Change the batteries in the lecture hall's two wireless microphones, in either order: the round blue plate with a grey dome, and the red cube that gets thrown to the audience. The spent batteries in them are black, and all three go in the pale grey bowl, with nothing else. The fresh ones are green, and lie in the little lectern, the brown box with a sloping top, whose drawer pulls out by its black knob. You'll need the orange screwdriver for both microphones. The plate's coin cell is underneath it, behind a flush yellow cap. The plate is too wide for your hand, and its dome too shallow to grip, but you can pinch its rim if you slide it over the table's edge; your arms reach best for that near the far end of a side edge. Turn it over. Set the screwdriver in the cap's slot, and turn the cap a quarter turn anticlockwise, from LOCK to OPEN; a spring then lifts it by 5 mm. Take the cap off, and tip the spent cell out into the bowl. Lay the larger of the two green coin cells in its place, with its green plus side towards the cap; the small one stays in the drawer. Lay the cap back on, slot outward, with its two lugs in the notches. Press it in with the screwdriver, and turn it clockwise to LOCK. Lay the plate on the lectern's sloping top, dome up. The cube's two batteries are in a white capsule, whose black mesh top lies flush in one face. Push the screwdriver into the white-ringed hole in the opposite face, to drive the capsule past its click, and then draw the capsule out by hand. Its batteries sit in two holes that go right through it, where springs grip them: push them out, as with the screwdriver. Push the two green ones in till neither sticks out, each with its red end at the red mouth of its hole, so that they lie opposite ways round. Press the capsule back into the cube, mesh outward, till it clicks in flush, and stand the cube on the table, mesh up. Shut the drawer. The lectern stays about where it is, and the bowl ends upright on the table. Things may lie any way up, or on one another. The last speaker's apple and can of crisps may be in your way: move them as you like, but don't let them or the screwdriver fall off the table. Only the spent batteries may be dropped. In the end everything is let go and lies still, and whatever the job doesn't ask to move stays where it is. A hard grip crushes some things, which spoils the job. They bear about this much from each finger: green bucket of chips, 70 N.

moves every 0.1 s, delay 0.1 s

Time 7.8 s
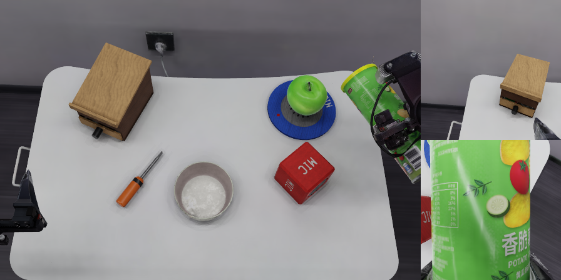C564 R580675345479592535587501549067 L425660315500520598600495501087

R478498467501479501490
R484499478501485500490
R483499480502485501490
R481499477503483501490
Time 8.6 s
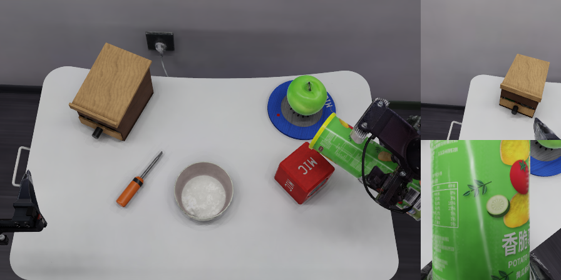C564 R568676324466591524560501580067 L425660315500520598600495501087

R485505480501486502490
R483512478501483501490
R486509483501486501490
R488512486502486501490
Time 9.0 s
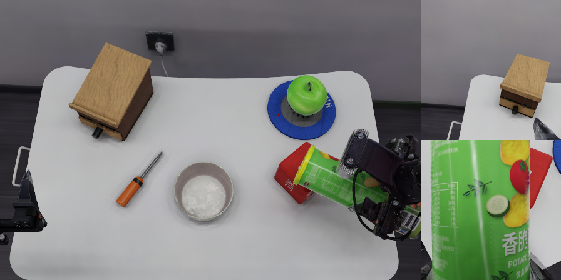C564 R562681314461591515542503591067 L425660315500520598600495501087

R488519485502484501490
R489518485501486501490
R489518486501485501490
R487521485501483501490
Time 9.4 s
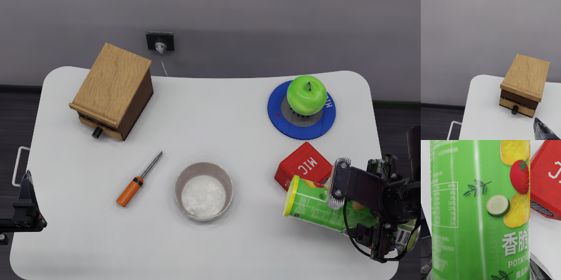C564 R559689307459591508525502597067 L425660315500520598600495501087

R488518486500486501490
R489518487501487502490
R490520489501487502490
R491519488500488501490
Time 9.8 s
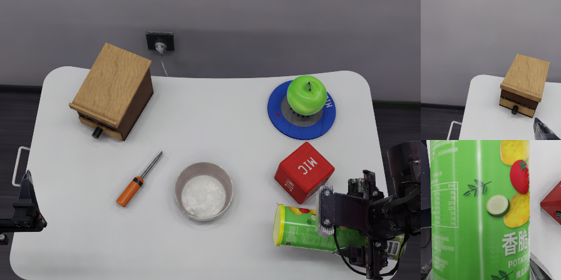C564 R557696302459591501510503599067 L425660315500520598600495501087

R493515494501492501490
R495513498501496501490
R497512500
R497510501501498501490
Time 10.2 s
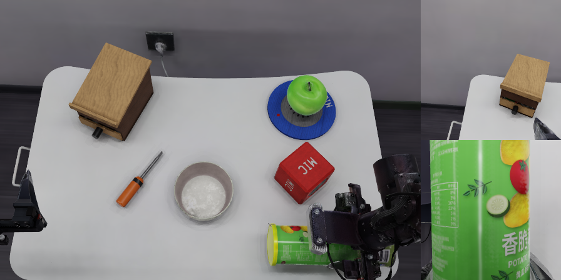C564 R555703298459591497501504600067 L425660315500520598600495501087

R498505501
R498504501
R498505500
R498506500
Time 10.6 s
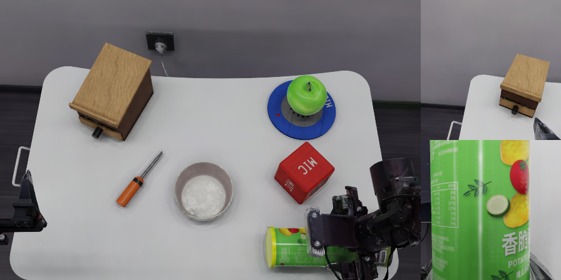C564 R555706299459591498500503600067 L425660315500520598600495501087

R498505501
R498504501
R498503500
R498501500
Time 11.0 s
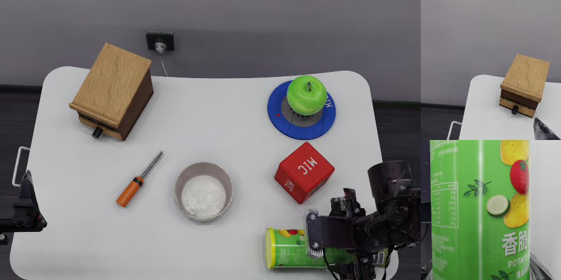C564 R555708299459591498500502600067 L425660315500520598600495501087

hold
hold
hold
hold
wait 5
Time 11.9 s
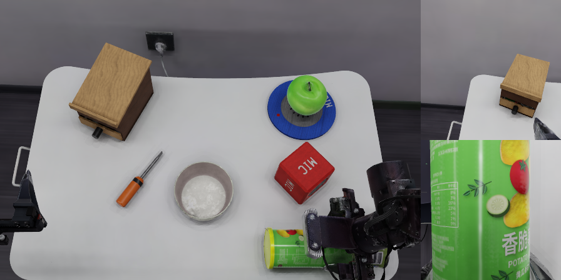C564 R554709299458591498499502600067 L425660315500520598600495501087

hold
hold
R500500500500500500521
R500500500500500500521
R501501500500500500514
